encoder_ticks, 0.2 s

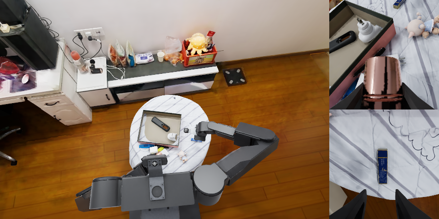R joints -67 62 102 -110 -57 20 62, 308 -276 101, 0 1 -100, 97 -23 0, 37. L joints -3 -33 -62 128 -6 4 -48, 194 9 105, 54 -58 -61, -84 -46 -29, 46. Camera -14 -35 1238, 43 -3 -90, -8 -100 -1
1281,2748,3210,799,1394,2273,2757,37,2009,1667,1338,3507,1980,2099,1501,46

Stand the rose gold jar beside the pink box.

1281,2748,3210,799,1394,2273,2757,37,2010,1657,1343,3513,1977,2101,1505,1
